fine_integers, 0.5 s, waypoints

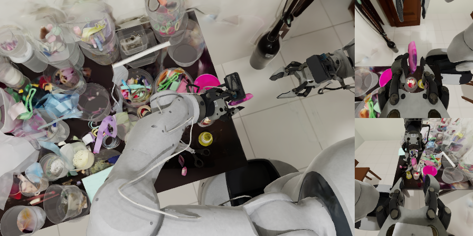R 323 61 311, -5 96 -29, 100 5 0, 55. L 312 170 271, 4 -88 -48, -100 -5 1, 26. Camera 149 398 1029, 21 -5 -98, -24 -97 0
32319,6116,31056,-13781,-14510,-10217,5545,31205,17043,27130,16134,-15287,9522,2590

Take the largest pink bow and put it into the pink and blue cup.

31953,12710,28866,-13006,-15603,-11068,4992,31200,17049,27122,16134,-15281,9530,0
